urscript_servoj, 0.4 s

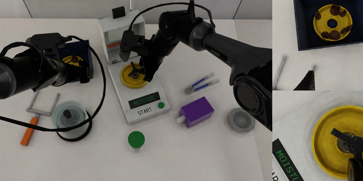R joints 25 131 -104 13 55 -60, 420 -6 89, 5 30 -95, 99 -16 0, 6. L joints -22 95 -50 34 24 -56, 368 205 140, 51 5 -86, 11 -99 1, 96. Camera 3 7 713, 49 1 -87, 1 -100 0
servoj([0.4441, 2.2826, -1.8173, 0.2315, 0.9567, -1.0404]) # right
rq_move(240) # right
servoj([-0.3796, 1.6646, -0.8777, 0.5895, 0.4115, -0.9831]) # left
rq_move(9) # left

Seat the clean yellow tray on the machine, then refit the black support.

servoj([0.4421, 2.2918, -1.8104, 0.2378, 0.9477, -1.0431]) # right
rq_move(255) # right
rq_move(8) # left
